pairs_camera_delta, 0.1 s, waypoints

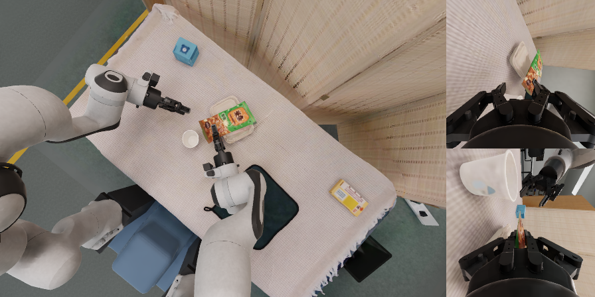R -34 -76 783, -27 -94 23, -11 -20 -97, 17. L -155 -151 772, 85 28 45, 45 9 -89, 70. Camera 877, -1 -5 -100

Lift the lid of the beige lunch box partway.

R: position x=+0 y=-1 z=-30 rotation rx=+2.8 ry=+1.9 rz=+0.3 grip=-1 | L: position x=+0 y=+0 z=+0 rotation rx=+0.0 ry=-0.1 rz=+0.1 grip=+1
